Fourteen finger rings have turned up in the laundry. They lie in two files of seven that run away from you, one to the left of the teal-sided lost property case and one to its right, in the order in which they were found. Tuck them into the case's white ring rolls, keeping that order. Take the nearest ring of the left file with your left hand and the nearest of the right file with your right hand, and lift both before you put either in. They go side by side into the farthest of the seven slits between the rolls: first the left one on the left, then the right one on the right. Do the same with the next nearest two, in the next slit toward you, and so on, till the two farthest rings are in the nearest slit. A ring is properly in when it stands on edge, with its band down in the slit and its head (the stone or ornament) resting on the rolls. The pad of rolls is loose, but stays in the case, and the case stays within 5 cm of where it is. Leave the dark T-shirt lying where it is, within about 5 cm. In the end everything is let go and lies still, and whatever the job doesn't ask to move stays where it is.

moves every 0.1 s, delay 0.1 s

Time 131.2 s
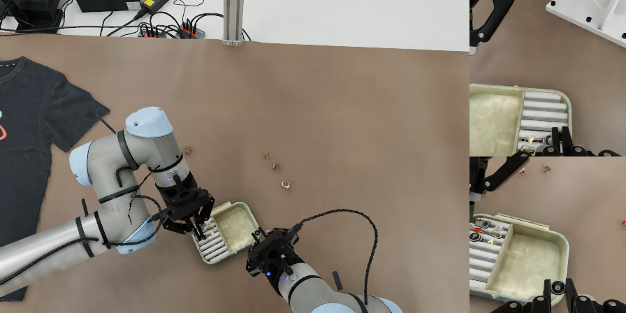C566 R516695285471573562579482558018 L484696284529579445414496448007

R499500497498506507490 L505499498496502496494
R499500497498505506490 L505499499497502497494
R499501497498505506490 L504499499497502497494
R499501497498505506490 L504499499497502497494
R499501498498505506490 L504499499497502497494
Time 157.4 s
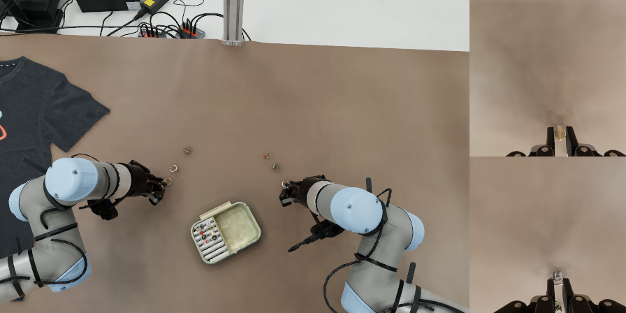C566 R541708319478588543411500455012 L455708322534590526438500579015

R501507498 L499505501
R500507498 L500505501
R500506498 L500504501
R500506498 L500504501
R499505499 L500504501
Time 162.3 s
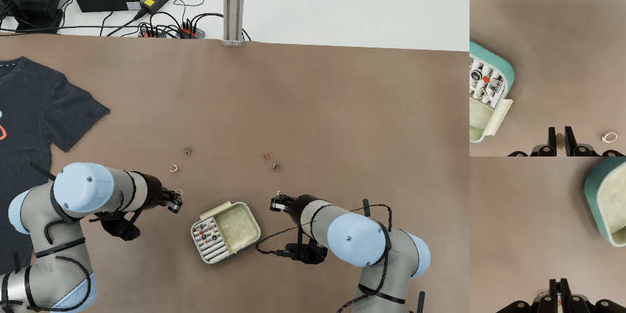C566 R532695306476585547405469507008 L468693307531593521415517551013

R492491488494528518492 L511491486489480497490
R492493488494528518492 L511493487489480498490
R492493488494528518492 L511495487489480498490
R492494488494528519492 L511496486488480498490
R492495488494528519492 L511498486488480498490
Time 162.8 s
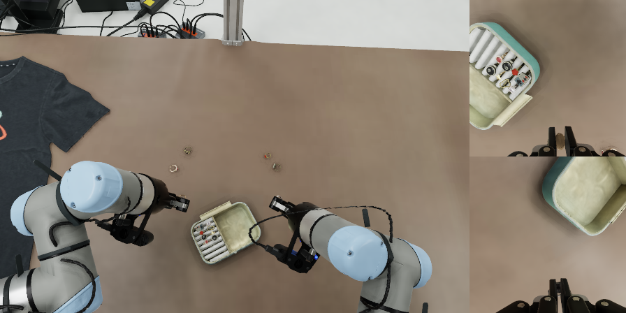C566 R530693302474583549419454536008 L471690303529594516407524530013

R492496488494528519492 L511499486488481498490
R492496488494528519492 L511500486488481498490
R492497488494528519492 L511501487488481498490
R491498488494528519492 L511502487487481499490
R491498488494527520492 L511503487487481499490
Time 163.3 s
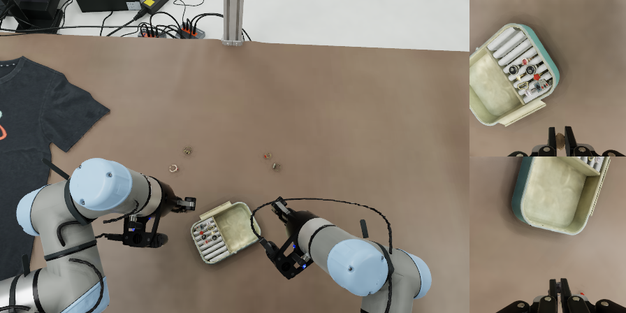C566 R528692299473581552443443560008 L474690299529595510404528507013

R491499488494527520492 L511504487486482499490
R492499488493527520492 L510504487486482499490
R492500488493527520492 L510504487485482500490
R492500488493527520492 L510504488485483500490
R492500488493527520492 L510504488484483500490
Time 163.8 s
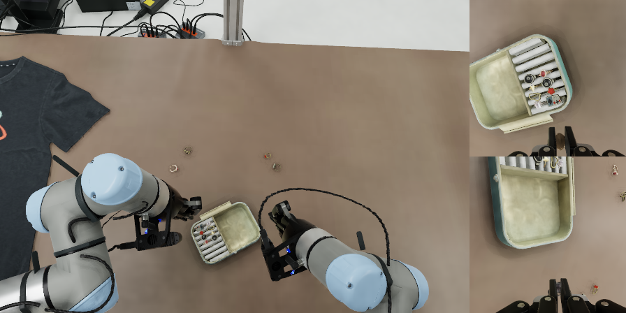C566 R526692295472579554475440576008 L477692295528596501405528485013

R492500488493526521492 L510504488484484500490
R492500488493526521492 L510504488483484501490
R492501488493526521492 L510504488483485501490
R492501488493526521492 L510503488482485501490
R492502488493526521492 L510503488482486501490
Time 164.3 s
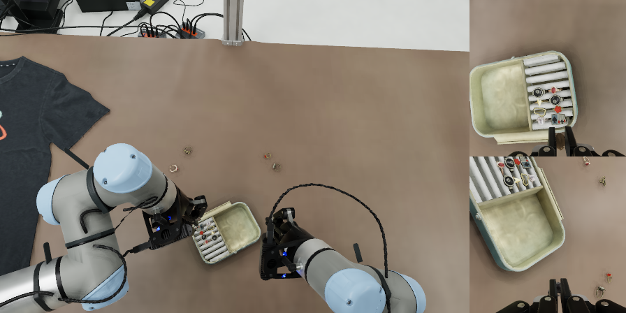C566 R523692292470577556510444582008 L480693291528595489409523465013

R493502487492526521492 L510503488481487501490
R493502487492526521492 L510503488481488501490
R493502487492526521492 L510503488480490501490
R493502488492525521492 L510503488480491501490
R494502491494519516492 L508502491484493501490
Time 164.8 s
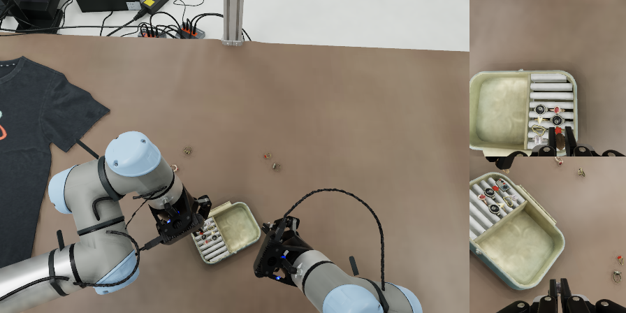C566 R521692288469575558543456579008 L483695286530592474414513450013

R495502491495518515492 L507501492485495501490
R495502492495517514492 L507501493485496500490
R495501492495516513492 L507501493486497500490
R496501493495515513492 L507501494486499499490
R496501493495514513492 L506501494487500499490
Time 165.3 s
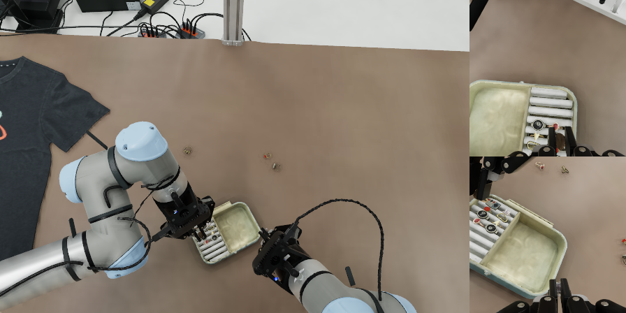C566 R519693285468574560563469571008 L485695284531587461417504445013

R496501493496513513492 L506501494488501498490
R496502494496512511492 L505500495489501498490
R497502494497511510492 L505500495490502498490
R497502495497511509492 L505500496492502498490
R497501495497510509492 L504500497493503497490
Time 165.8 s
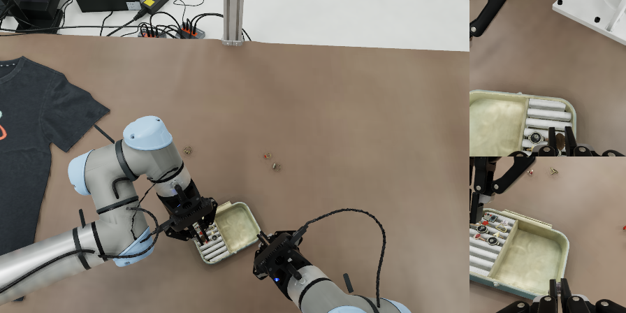C566 R518693283468572561575480564008 L486696281531581450416499445013

R497501496497509508492 L504500497494503497490
R497501496497508507492 L504500497494503497490
R497501497498507507492 L504500498495503497490
R498500497498506506492 L503500498496502498490
R497500497498506506492 L503499499496503498490
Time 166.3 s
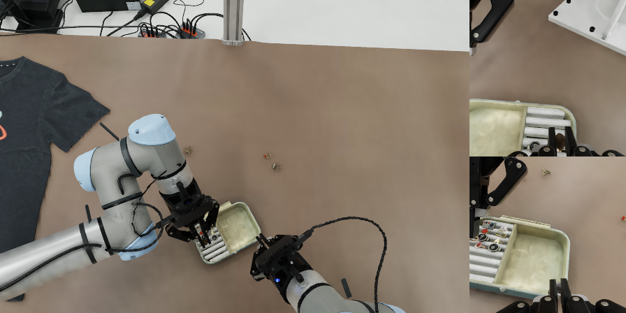C566 R518693282467572562581488557008 L487696280532577444415498448013

R497500497498506505492 L503499499496503497490
R498501497498506505492 L503499499496503497490
R498501497498506505492 L503500499497503497490
R498501497498506506492 L503500498497504497490
R498501497498506506492 L503500498497504497490
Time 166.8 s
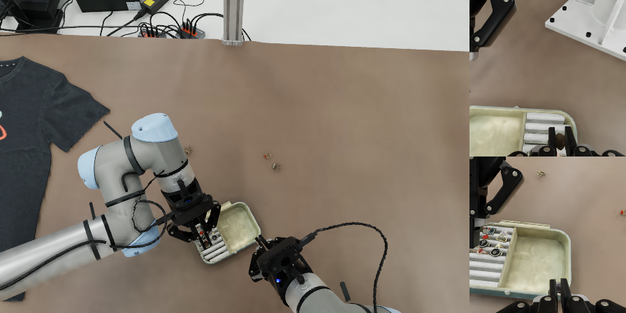C566 R517693281467571562585493552008 L488696279532574441413498451013

R497500497498506506492 L503500498497504496490
R497500497498506506492 L503500498497503497490
R498500498499504504492 L502499500498502497490
R498500498499503503492 L502499500
L501499501
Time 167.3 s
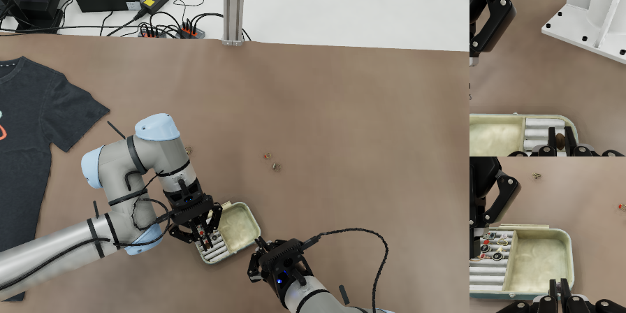C566 R517693280467571563588499548008 L488697278532571437411499454013

L501499502
L501499502
hold
hold
hold
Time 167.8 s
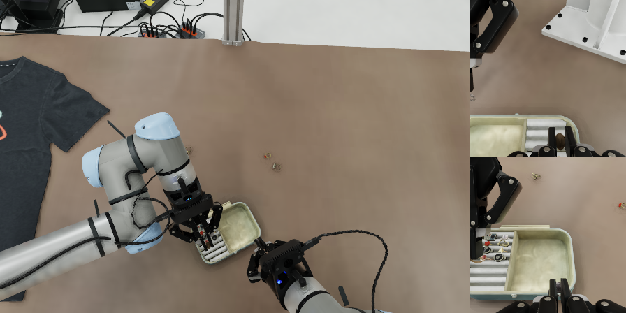C566 R516693280467571563588500547008 L489696278533571437411500454013

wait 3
L500501499
L499502499
L499503499
L499504499
L499505499
L499505499499501500490
L500505499
L500504498
L501504498
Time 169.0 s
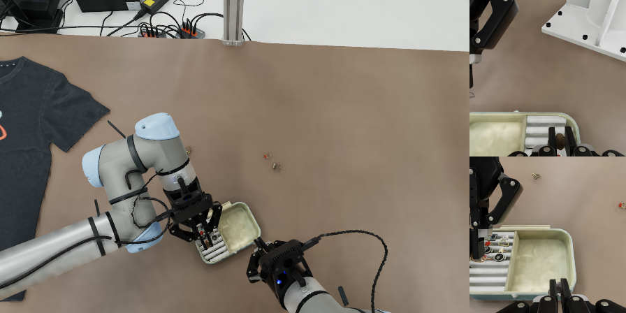C566 R516693280467571563588500547008 L489698279532571437411500454013

L500504498
L500504498
L501504498
L501504498
L501504498
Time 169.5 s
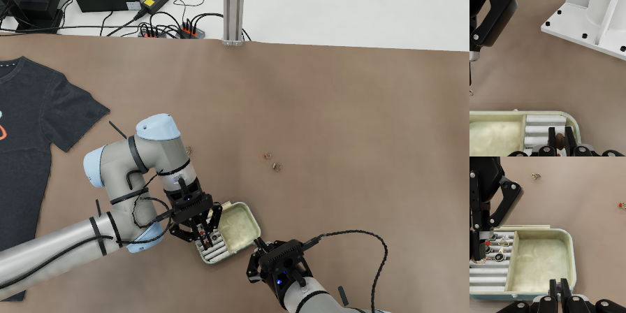C566 R516693280467571563588500547008 L488699279532570437411500454013

L501504499
L501505499
L500505499
L500505498
L500505498
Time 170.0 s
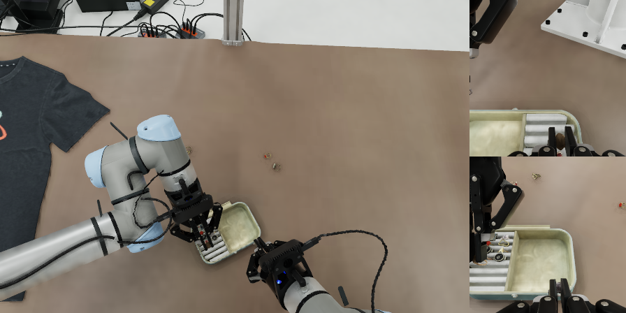C566 R516693280467571563588500547008 L488700279532570437411500454013

L500504498
L501504499
L501504499
L501505499
L501505499
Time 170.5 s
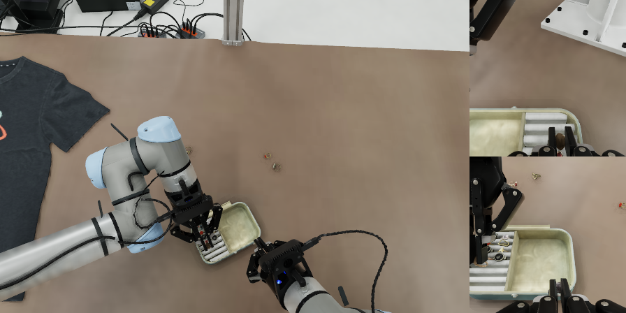C566 R516693280467571563588500547008 L489701279532570437411500454013

L500505498
L500505498
L500504498
L500502498
L501501499
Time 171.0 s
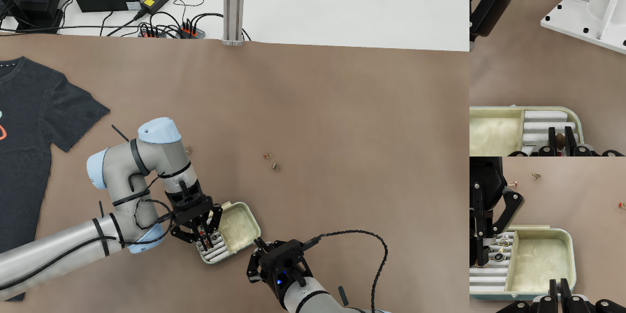C566 R516693280467571563588500547008 L488702279532570437411500454013

L501501499
hold
R498499501 L500501499500500500514
R497497501 L500500499500500500506
R494495501 L500500499500500500506
R492493500 L500500500500500500506
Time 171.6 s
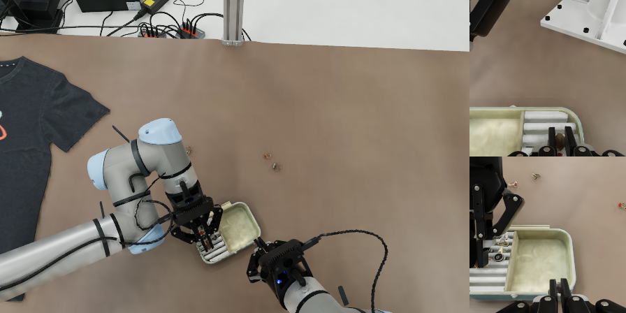C566 R516693280467571563588500547008 L489703278532570437411500455013

R490492500 L499494501500500500506
R489492500 L498488502500500500494
R489492500 L497484503
R490493500 L494482507500498502505
R492495500 L491482511500497504506
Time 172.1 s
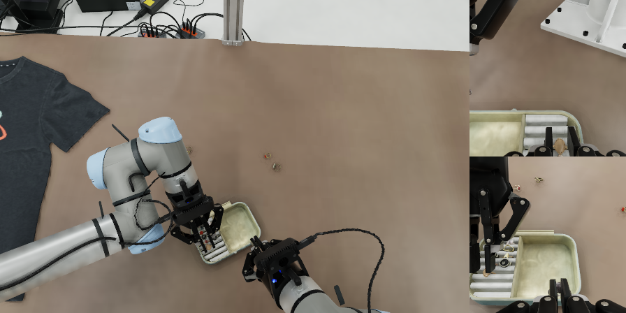C566 R514691281467571563588500547008 L489700278532570436411500455018

R494496500 L489482513499495506506
R495497500 L488483515499494507506
R496498500 L487483516499493508500
R496498500 L487483516499493508500
R496498500 L488486514499494507500
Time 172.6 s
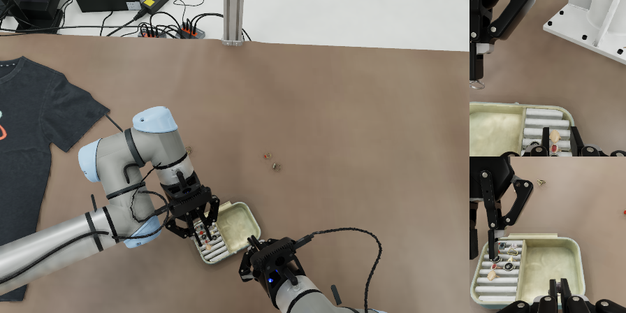C566 R512690281467571563588500547008 L486695282531572438414494450024

R496498500 L488486514499494507500
R497499500 L488486514500494507500
R497499499 L487486515500494507500
R497499499 L486485516501494508500
R497499499 L486485517501494508500
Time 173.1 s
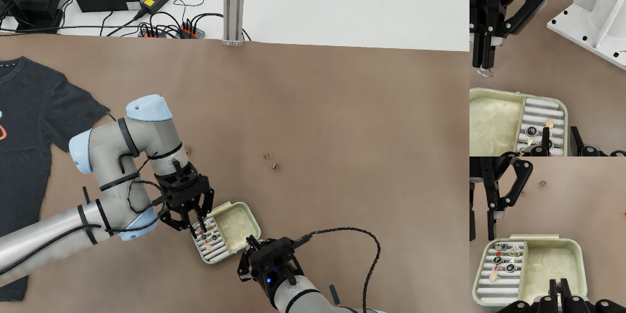C566 R511690281467571563588500547008 L483690286529574439418487445024

R496499499 L486485517501494508500
R496499500 L486485517501494508500
R496499500 L486485517501494508500
R496499499 L486485517501494509500
R497500499 L486485517502493509500
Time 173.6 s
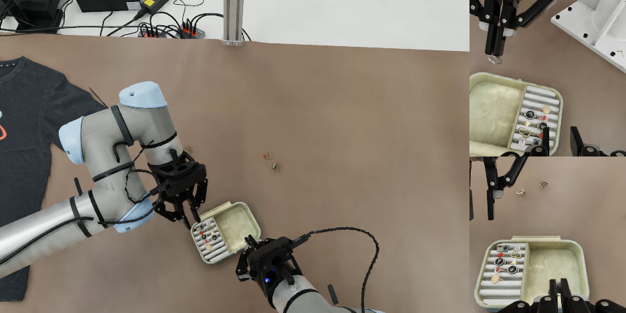C566 R510689281467571563588500547008 L479686291527577441422481440024

R497500499 L486485517502493509500
R497500499 L486484517503493509500
R497500499 L486484517503494509500
R497501499 L489487514502495507500
R496501499 L489489514505493512500
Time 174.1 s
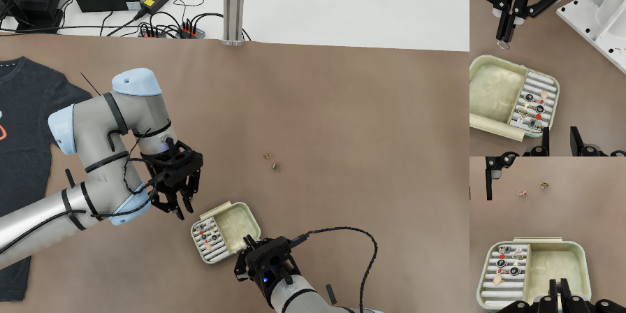C566 R510689281467570563588500547008 L475682295523580444428476435024

R494502499 L489490515508490516500
R493502500 L487491517511488521500
R492503500 L485493519514487523500
R492503500 L485496520516487524500
R492504500 L484498520518488525500
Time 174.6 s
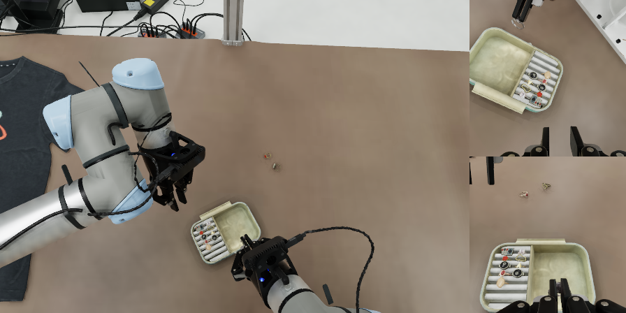C566 R508689281467570563588500547008 L471680300512589455441470425024

R492504499 L484501520520489525500
R492504499 L484504520521490525500
R492505499 L485506519523492524500
R492505499 L485508519524493524500
R492505499 L485508519524495523500
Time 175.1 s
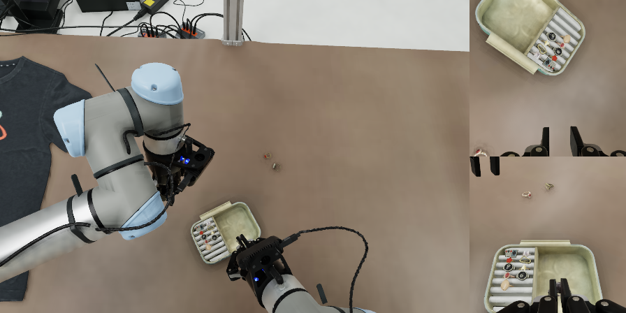C566 R506690281467570563588500547008 L466681306491597475458474413024

R492505499 L485509519525496523500
R492505499 L486509519525498523500
R492506500 L486509518525499523500
R492506500 L486509518525501523500
R492506499 L485509518525502523500
